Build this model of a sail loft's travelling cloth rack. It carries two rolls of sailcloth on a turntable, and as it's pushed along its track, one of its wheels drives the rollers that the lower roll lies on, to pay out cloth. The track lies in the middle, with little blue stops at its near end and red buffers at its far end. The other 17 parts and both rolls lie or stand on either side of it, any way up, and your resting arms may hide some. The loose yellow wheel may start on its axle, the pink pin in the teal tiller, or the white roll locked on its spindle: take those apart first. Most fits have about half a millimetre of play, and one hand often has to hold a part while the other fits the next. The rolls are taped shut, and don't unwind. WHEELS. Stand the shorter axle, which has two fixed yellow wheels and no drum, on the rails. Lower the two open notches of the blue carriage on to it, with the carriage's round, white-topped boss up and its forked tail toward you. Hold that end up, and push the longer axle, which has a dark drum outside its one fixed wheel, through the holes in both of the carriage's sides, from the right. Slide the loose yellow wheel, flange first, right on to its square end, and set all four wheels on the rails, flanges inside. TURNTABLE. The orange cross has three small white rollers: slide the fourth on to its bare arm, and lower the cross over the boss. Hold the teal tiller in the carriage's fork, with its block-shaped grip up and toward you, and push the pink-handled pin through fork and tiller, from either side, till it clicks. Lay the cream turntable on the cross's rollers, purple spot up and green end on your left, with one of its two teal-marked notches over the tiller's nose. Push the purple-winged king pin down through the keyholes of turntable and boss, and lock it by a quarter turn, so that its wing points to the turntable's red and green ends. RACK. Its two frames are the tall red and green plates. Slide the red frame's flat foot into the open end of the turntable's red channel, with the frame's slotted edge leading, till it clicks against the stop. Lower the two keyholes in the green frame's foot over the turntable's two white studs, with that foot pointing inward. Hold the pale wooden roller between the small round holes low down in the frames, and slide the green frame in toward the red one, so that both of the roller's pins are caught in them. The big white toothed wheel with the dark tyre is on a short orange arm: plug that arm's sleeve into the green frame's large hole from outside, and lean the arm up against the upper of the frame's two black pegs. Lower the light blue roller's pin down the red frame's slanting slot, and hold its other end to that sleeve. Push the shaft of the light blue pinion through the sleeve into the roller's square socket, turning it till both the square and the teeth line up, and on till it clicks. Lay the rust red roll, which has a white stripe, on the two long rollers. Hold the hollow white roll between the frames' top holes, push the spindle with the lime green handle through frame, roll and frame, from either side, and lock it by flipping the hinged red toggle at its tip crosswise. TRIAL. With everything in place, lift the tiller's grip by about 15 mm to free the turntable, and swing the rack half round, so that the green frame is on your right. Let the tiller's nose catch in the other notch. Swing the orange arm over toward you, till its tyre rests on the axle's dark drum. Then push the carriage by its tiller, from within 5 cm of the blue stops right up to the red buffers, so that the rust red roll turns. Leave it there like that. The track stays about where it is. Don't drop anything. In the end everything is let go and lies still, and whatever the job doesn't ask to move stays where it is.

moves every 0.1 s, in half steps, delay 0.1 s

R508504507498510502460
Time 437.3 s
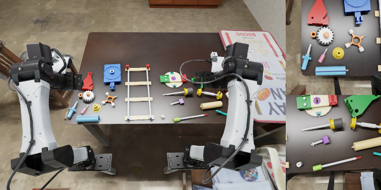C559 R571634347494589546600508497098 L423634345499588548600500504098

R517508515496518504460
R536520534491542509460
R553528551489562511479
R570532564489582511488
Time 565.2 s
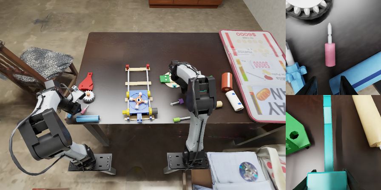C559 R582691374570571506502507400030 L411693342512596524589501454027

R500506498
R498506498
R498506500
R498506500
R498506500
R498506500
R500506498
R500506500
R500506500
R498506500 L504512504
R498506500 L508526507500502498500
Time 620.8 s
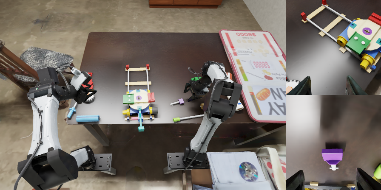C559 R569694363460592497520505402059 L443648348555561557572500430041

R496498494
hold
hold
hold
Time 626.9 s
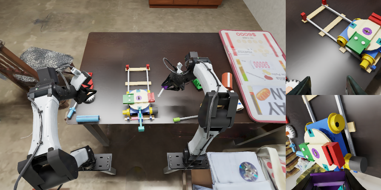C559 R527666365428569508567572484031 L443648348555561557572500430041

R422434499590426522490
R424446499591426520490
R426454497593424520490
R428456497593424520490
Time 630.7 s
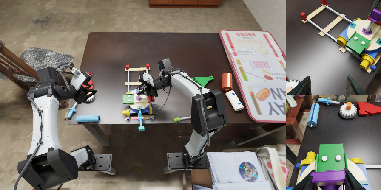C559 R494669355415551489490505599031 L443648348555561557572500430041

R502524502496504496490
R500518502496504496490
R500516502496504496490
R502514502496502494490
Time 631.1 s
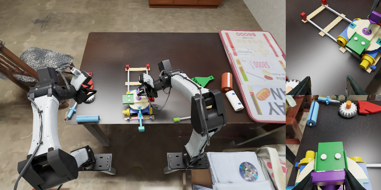C559 R494670355415551489491506599031 L443648348555561557572500430041

R502514502496502496490
R502514500496502494490
R502510500
R502506500
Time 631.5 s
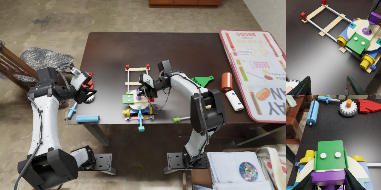C559 R494671356415551489491507599031 L443648348555561557572500430041

R502504500
R500504500
hold
hold
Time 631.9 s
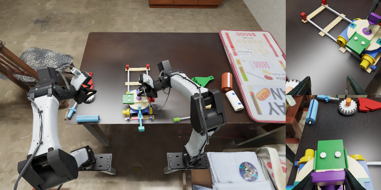C559 R494672356416552489492507599031 L443648348555561557572500430041

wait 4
R502500502502500502490
R504502504
R504508504
R504512502
R504518500
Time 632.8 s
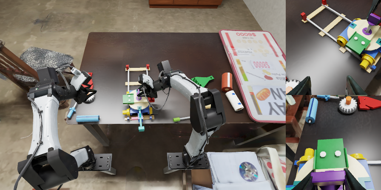C559 R494672356416553489492508599031 L443648348555561557572500430041

R502522500
R504530500
R502534500
R504534500
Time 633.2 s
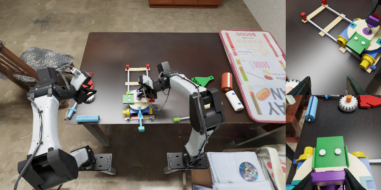C559 R494675356416553489492508599031 L443648348555561557572500430041

R502534500
R504532502
R504528502
R504522500
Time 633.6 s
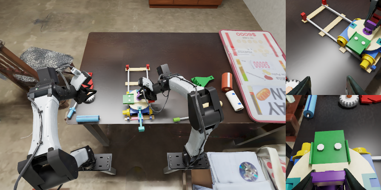C559 R494680356416553489492508599031 L443648348555561557572500430041

R502520498
R504522498502500502490
R504518500
R504520500
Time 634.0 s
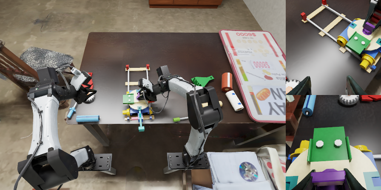C559 R494682356416553489492508599031 L443648348555561557572500430041

R504520498500502500490
R504518498
R504514498
R506512500
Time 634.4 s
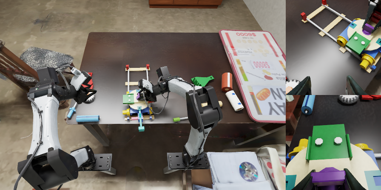C559 R494683356416553489492508599031 L443648348555561557572500430041

R506512500
R506512500
R506512498
R504512498
R504510498
R504512498
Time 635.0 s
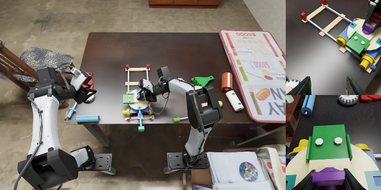C559 R494683356415552489492508599031 L443648348555561557572500430041

R506512498
R504510498
R504512498
R504512498
R502506498500508502490
R498500498502516506490
R498498500503530508490
R496500502501540508490
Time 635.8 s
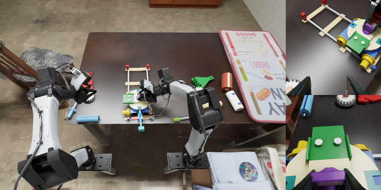C559 R494683356413549496498506600031 L443648348555561557572500430041

R495498508500556504490
R495498512500570502490
R495496516500582500490
R497496520498590500490
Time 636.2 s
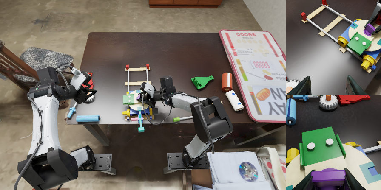C559 R494683355414547521526505596031 L443648348555561557572500430041

R499498520496592502490
R501498520496590504490
R505496520496588504490
R509498517498588504490
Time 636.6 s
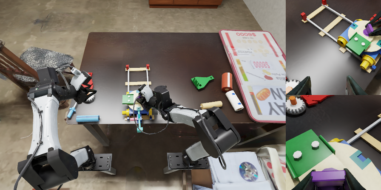C559 R494683356431548554564504577031 L443648348555561557572500430041

R509498517498588506490
R511498515498588506490
R511498513499588508490
R511498513498590506490
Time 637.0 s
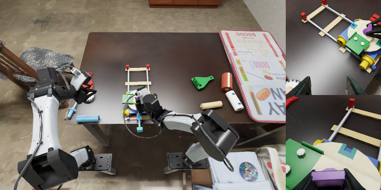C559 R494683357459546578589504545031 L443648348555561557572500430041

R511498511498576504490
R511498509498562504490
R510498503498538504490
R508498501498522502490
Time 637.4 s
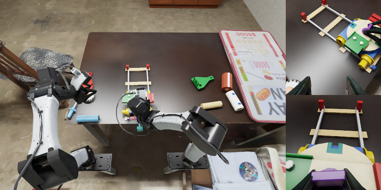C559 R495683358485546588599505514031 L443648348555561557572500430041

R504500500498512500490
R502498500498508498490
R502498500498506498490
hold
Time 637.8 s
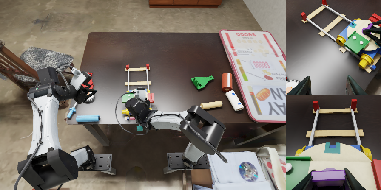C559 R496682358487546588599507511031 L443648348555561557572500430041

hold
hold
hold
hold
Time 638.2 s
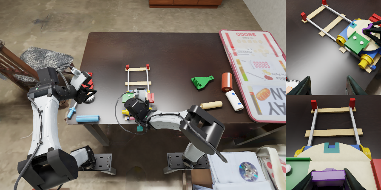C559 R496683358489547588599507509031 L443648348555561557572500430041

hold
hold
R498500502500502500490
R496500500500506500490
R496502500498510500490
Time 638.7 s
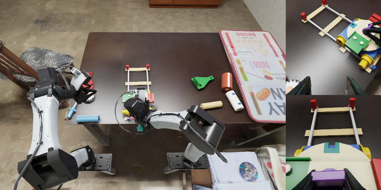C559 R495683358490547588599506508031 L443648348555561557572500430041

R498504500498514502490
R500504500498510502490
R500504500498506504490
hold
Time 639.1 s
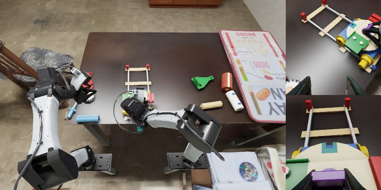C559 R496683358495547588600506502031 L443648348555561557572500430041

R496502500
R496502500
R496502500
R496502498
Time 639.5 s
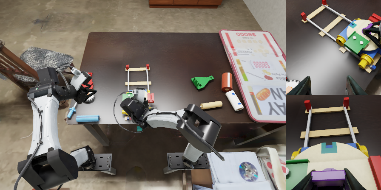C559 R496683358496547588600507501032 L443648348555561557572500430041

R498504498
R498504498
R498504498
R498504498
R498502498
R498504498
R498504498498498500525 L496500504494494498485
R498502498498498500525 L493500510486490497485
R498502500498498500523 L482506525469472492492
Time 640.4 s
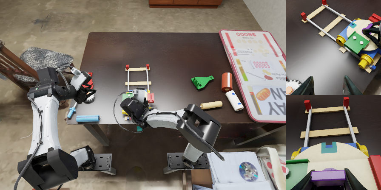C559 R495684358495549587600506502055 L443648348555561557572499431026

R500492502 L469510540451456487500
R498492502 L459518547439442486500
R498492502 L457526545431434484500
R499484490 L457532541429428487500
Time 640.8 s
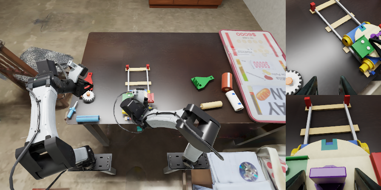C559 R495684358495549587600507502055 L438648356548570553585480451026

R501476478504502502500 L454536539429422489500
R502468464 L454538537431418492500
R505460456 L452540535431416494500
R522446467504504500500 L452544533436412498500
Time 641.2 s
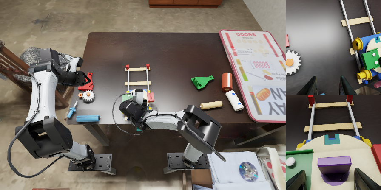C559 R493683353492550586600507505055 L431652365535582545593465491026

R537434482504504500500 L450546531438410502500
R556408498504500500500 L452550527440408506500
R564390504502490500500 L450548529444406510500
R585384511498480494500 L450552527449404513500
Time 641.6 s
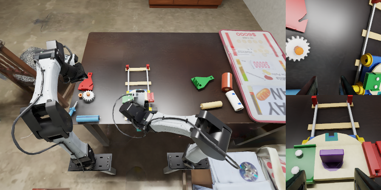C559 R497673350490551585599508507055 L424658373520592533587468538026

R595390510493470486500 L449554523451404517500
R603432513482458473500 L451566521453402523500
R603466519471448462500 L451574521458402527500
R603492517463440460500 L453594517462402532500
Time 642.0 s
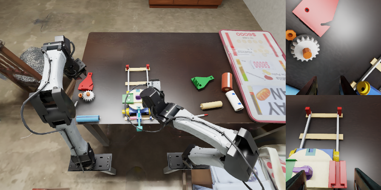C559 R516662354485559579599503517055 L418666380504598520562482576026

R601500510460430467500 L453608517466402538500
R591488488469424482500 L455608515473408542500
R585474475476420498500 L457602519479416543500
R568450460493420512500 L463574514489436541500
